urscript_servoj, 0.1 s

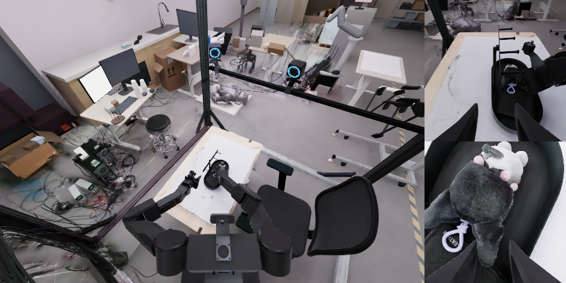R joints -49 -2 60 -42 -59 -38 41, 606 -19 35, 47 7 -88, -4 -99 -10, 34. L joints 42 -47 -70 104 60 24 -11, 506 155 210, 82 -46 -34, -49 -87 0, 40. Camera -102 25 1276, 66 2 -75, 0 -100 -2
servoj([-0.8607, -0.0262, 1.0532, -0.7351, -1.0364, -0.6587, 0.7185]) # right
rq_move(167) # right
servoj([0.7412, -0.8226, -1.2226, 1.8128, 1.0416, 0.4150, -0.1839]) # left
rq_move(153) # left

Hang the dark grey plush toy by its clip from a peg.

servoj([-0.8773, -0.0455, 1.0432, -0.6976, -1.0428, -0.6490, 0.7127]) # right
rq_move(173) # right
rq_move(155) # left
